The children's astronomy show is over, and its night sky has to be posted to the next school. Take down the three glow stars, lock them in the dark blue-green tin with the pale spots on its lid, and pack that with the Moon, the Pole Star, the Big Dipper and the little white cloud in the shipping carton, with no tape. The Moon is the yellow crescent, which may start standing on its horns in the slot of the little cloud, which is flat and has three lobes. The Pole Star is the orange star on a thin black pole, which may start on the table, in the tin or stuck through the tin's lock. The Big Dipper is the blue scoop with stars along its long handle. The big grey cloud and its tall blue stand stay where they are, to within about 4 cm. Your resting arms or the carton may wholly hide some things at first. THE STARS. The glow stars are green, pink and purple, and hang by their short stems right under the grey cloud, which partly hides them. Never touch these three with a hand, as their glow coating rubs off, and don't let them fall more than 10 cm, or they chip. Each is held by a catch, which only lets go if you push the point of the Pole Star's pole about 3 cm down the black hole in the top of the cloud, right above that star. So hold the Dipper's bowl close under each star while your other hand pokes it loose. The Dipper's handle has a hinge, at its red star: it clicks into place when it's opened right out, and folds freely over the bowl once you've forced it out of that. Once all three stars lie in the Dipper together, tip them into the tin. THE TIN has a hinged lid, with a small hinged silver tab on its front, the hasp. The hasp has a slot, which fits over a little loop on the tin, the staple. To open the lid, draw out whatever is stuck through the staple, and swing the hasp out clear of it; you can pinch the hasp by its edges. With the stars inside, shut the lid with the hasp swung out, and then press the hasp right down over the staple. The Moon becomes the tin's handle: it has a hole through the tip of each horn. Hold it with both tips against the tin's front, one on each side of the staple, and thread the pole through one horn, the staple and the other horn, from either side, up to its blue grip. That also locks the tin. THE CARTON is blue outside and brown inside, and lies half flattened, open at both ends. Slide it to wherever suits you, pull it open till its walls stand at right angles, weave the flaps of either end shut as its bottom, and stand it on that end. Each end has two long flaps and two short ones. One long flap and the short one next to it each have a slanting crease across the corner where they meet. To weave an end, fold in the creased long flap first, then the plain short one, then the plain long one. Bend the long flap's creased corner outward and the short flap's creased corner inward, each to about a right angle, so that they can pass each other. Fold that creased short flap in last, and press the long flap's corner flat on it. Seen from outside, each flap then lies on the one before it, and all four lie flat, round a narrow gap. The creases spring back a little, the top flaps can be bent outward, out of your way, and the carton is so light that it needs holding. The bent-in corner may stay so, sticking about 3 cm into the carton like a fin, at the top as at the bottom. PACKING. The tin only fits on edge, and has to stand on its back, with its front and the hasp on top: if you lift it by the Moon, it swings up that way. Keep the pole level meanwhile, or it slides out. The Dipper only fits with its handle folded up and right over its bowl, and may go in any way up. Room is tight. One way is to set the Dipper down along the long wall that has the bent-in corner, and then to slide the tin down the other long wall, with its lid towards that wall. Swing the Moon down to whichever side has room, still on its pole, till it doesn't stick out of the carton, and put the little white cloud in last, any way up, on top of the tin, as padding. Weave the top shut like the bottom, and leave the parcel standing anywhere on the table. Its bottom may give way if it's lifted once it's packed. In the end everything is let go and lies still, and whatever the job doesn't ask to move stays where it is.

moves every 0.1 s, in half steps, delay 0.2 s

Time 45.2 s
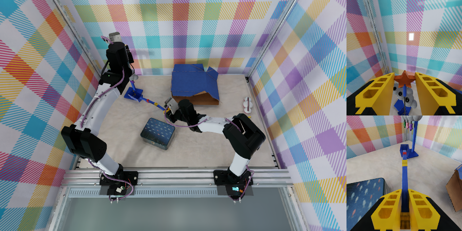C560 R487684363426542552558502581010 L435608405465506593594502535039

R483462504511492509490 L489442512524498500490
R482466502511492509490 L485446510523496499490
R482466502511492509490 L485448510521496498490
R482466502511492509490 L487446509521496498490
R485470503510494508490 L487442506522496497490
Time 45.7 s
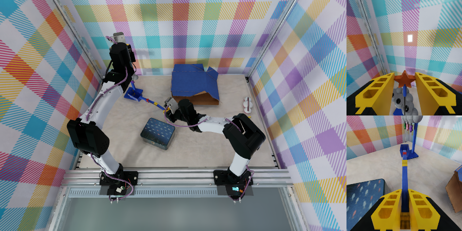C560 R486683363425541552558501582010 L436610410466505594594504534039

R489476502506496506490 L486442504522496497490
R496488501 L484442506521496495490
L485438503522496497490
L484436498522496497490
L487436494522496497490
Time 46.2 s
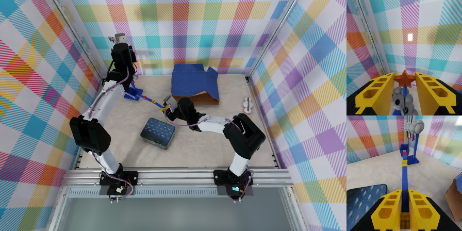C560 R484679364422536552555500583010 L436612412466506594594505534039

L487436494522496497490
L487436494522496497490
L487436494522496497490
L488440493519496497490
L491456494515498497490
L495476496509498499490
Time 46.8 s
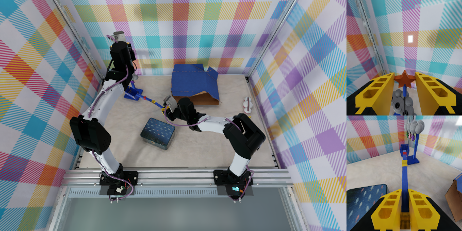C560 R484679364422536552555500583010 L435609412465502594594503535039

L496492498
hold
hold
hold
hold
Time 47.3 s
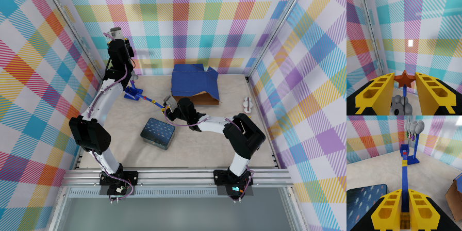C560 R484679364422536552555500583010 L434604412465497594594500535039

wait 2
R503506512500498500490 L499506498
R507508524 L499512498502500499490
R509510535 L501516497
R510510539 L501522497
R507510532 L501522497
R503506522 L499516496
R500504517 L501512494
R500504517 L500514493498500501490
